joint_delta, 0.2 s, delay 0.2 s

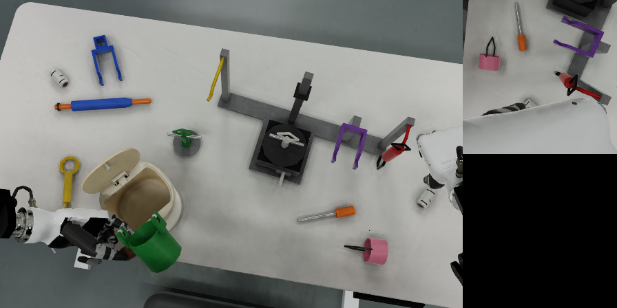R joints 142 -58 -63 110 -71 9 -13, 410 -321 214, -2 13 -99, 98 21 0, 34, tips -42 127 185, -42 179 195, -48 131 147, -67 136 137, -87 143 130. L joints -102 84 43 -121 0 -23 17, 188 149 201, -27 -96 2, 53 -16 -83, 24, tips 17 111 196, 17 171 199, 28 130 154, 49 134 149, 71 139 144. Camera 182 -23 967, 25 4 -97, 16 -99 0

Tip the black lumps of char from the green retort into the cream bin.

R500500500500500500500507t500501500i500499500 L563472548566290427490482t500500500i500500500
